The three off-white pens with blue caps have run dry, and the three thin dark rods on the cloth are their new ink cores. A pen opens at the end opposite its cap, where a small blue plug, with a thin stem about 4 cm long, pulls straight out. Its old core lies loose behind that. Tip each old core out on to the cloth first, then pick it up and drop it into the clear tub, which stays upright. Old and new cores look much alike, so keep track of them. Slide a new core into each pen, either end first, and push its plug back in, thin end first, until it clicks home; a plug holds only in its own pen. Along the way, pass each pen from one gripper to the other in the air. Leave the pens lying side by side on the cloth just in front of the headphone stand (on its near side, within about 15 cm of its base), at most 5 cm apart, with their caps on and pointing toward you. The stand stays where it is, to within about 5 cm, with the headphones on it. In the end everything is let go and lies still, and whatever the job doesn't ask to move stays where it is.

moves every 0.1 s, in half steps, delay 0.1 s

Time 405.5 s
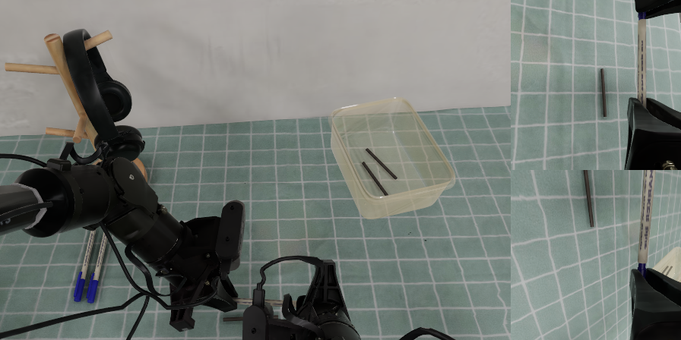C554 R516636296495580560505440580008 L491637297549585479492480402008

R493502499500504500507
R496502499
hold
hold
R531506502502492510500
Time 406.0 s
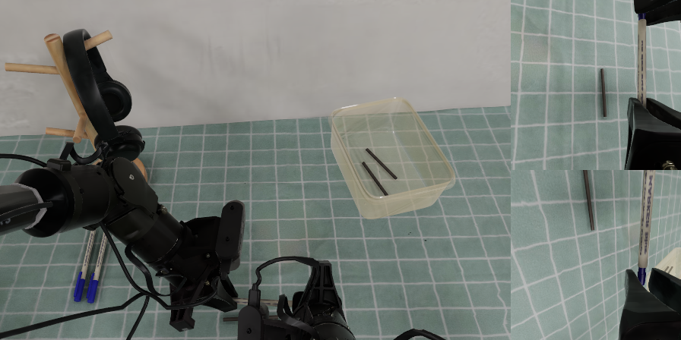C554 R515636295495580560506440580017 L491637297549585479492480402008

R558508504502482521500
R554508502500482523500
R525502500499488516500
R503498497499492510500
R499496496499496507500
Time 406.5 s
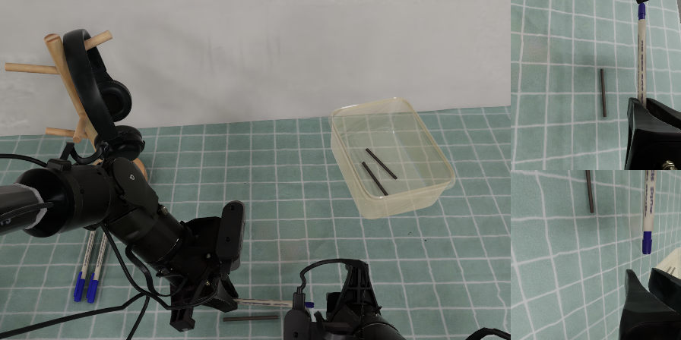C554 R523637296484578560504440580017 L491637297549585479492480402008

R503498497
R503500497499500501484
R503500497499500501484
hold
hold
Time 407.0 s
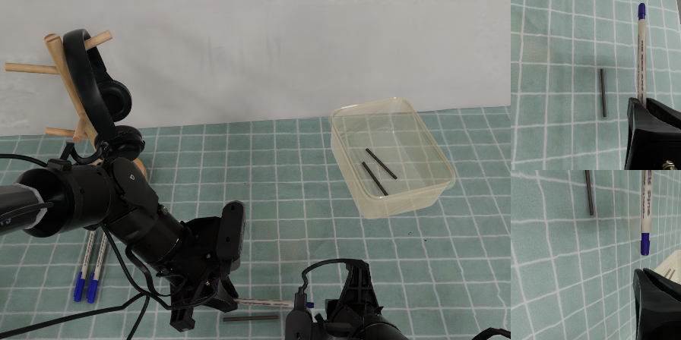C554 R523637296483578560505440580000 L491637297549585479492480402008

hold
hold
R472500503
R445500505
R424500506
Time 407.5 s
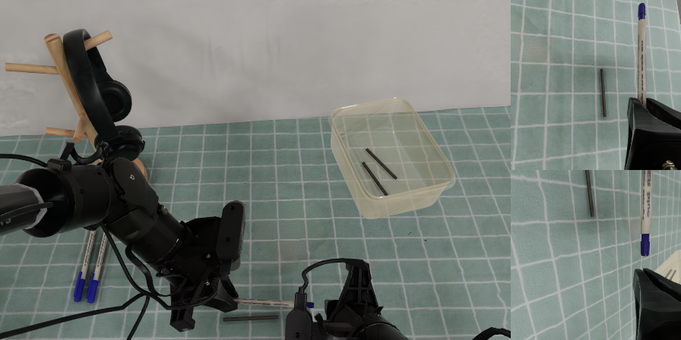C554 R521637296482578560506440580000 L491637297549585479492480402008

R419500505
R405496502 L506498497
R390492498499492504500 L511496491
R401488493497488509500 L515494487496504496494
R415486487497484511500 L520490483494504494493
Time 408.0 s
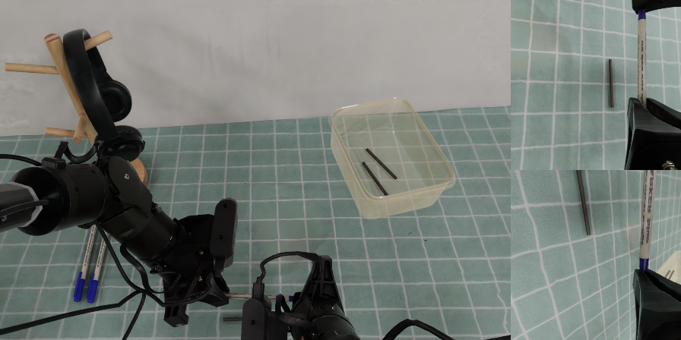C554 R514639299493579562507439579000 L488639300546587482495483402008

R419482482497482517500 L525488480493506493494
R419480482499482518500 L527488479493506493494
R446480481499482518500 L527486479493506493494
R476480479499482518500 L527486479493506493494
R494480477499482518500 L527486479494506492494
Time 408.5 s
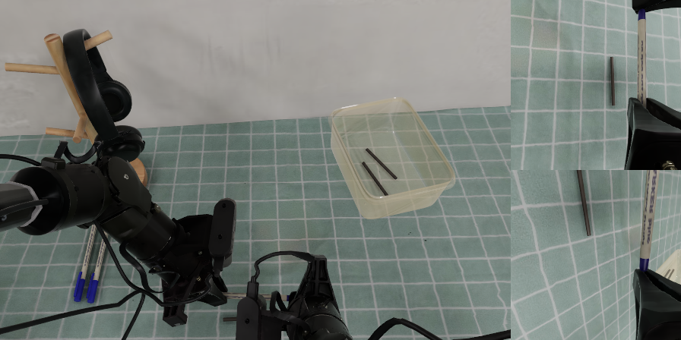C554 R514639299494579561507439579000 L488639300545587482495482402008

R504482484499484516500 L522488483494504492493
R507486490499488513500 L513492493497502494494
R499490493499492510500 L504496499
R500494494499494507500
R504494496499496504500 L494502509
